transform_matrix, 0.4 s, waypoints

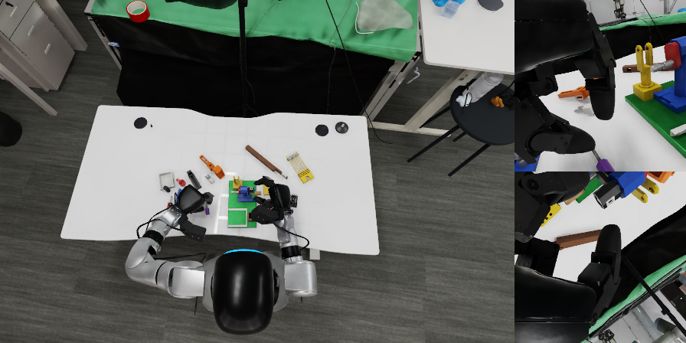R 297 -34 110, 36 71 -60, 87 -3 49, 41, tips 3 61 135, 0 110 130, -42 45 65. L 262 161 62, 22 -16 -96, -59 76 -26, 20, tips 15 -71 125, 13 -97 130, -36 -43 61. Camera -3 -33 1091, 36 0 -93, -2 -100 0
right matrix: -0.333 0.872 0.359 0.297 0.699 -0.027 0.715 -0.034 0.633 0.489 -0.600 0.110; gripper: 0.041; thumb: 0.003 0.061 0.135; index: 0.000 0.110 0.130; middle: -0.042 0.045 0.065
left matrix: -0.777 -0.591 0.216 0.262 -0.625 0.764 -0.158 0.161 -0.071 -0.258 -0.964 0.062; gripper: 0.020; thumb: 0.015 -0.071 0.125; index: 0.013 -0.097 0.130; middle: -0.036 -0.043 0.061

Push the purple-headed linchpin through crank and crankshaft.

right matrix: -0.332 0.872 0.359 0.297 0.701 -0.027 0.713 -0.034 0.632 0.489 -0.602 0.109; gripper: 0.047; thumb: 0.003 0.061 0.134; index: 0.001 0.109 0.130
left matrix: -0.841 -0.308 0.445 0.238 -0.326 0.945 0.039 0.159 -0.432 -0.113 -0.895 0.041; gripper: 0.026
